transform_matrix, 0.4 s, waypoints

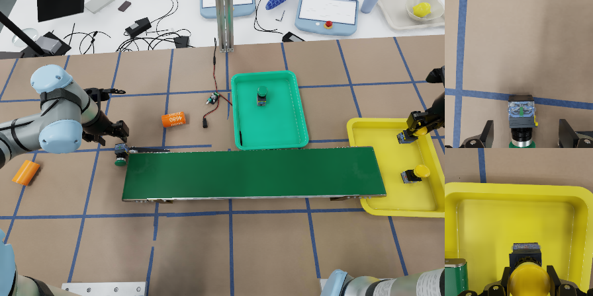R 520 -558 133, 0 0 -100, 1 -100 0, 40. L 544 386 78, 0 0 -100, 12 -99 0, 71. Camera 184 -18 792, 41 5 -91, -1 -100 -6
right matrix: 1.000 0.007 -0.003 0.520 0.007 -1.000 -0.001 -0.558 -0.003 0.001 -1.000 0.133; gripper: 0.040
left matrix: 0.993 0.120 -0.003 0.544 0.120 -0.993 -0.003 0.386 -0.004 0.003 -1.000 0.078; gripper: 0.071

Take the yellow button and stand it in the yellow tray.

right matrix: 1.000 0.006 -0.003 0.520 0.006 -1.000 0.000 -0.557 -0.003 0.000 -1.000 0.110; gripper: 0.001
left matrix: 0.993 0.121 -0.001 0.546 0.121 -0.993 -0.003 0.387 -0.001 0.003 -1.000 0.057
